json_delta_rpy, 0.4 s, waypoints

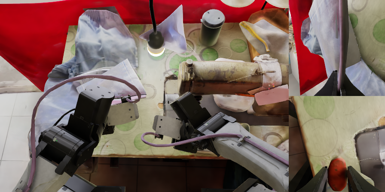R 192 -44 98, 18 31 -93, 97 -18 13, 23. L 242 160 236, 69 2 -73, -72 -15 -68, 2. Camera -2 3 859, 39 7 -92, 3 -100 -6

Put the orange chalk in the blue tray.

{"right": {"position": {"x": 0.1, "y": -66.7, "z": 0.8}, "rotation": {"roll": 1.3, "pitch": -5.0, "yaw": 6.9}, "grip": 0.14}, "left": {"position": {"x": -50.1, "y": -32.5, "z": -31.9}, "rotation": {"roll": 3.0, "pitch": -3.9, "yaw": 1.5}, "grip": 0.00}}
